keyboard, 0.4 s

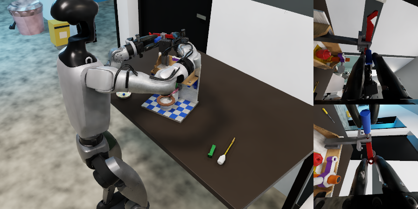R 79 458 1060, -18 9 98, -13 -99 7, 14. L -6 470 1060, 88 -16 45, -24 -96 13, 14. Camera 783, 0 60 80, 100 0 0

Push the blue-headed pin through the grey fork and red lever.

R> x14 L> d5 w8 x14
